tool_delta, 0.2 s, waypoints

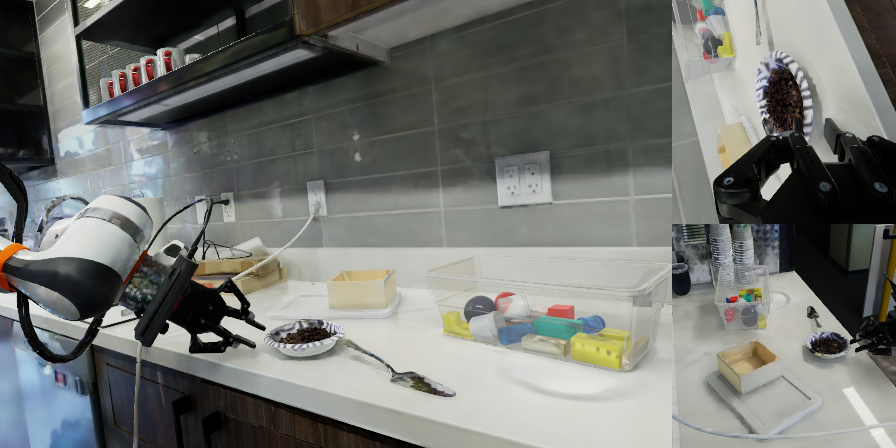R -163 224 732, 78 57 25, -55 82 -17, 30. Camera 266, -1 6 100, 100 9 0

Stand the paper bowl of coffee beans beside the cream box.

R500498508501500500499
